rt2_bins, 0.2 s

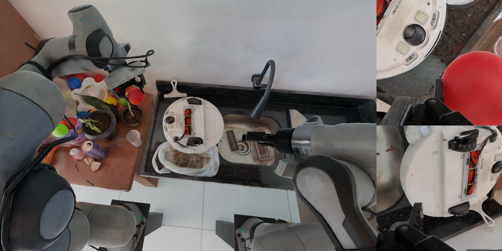R 314 -185 369, 30 48 -83, -7 87 48, 88. L 481 289 333, -11 -20 -97, -63 78 -8, 68. Camera 66 18 949, 44 5 -90, 10 -99 0

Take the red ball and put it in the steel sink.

0 129 140 128 149 135 134 0 110 102 128 104 145 151 96
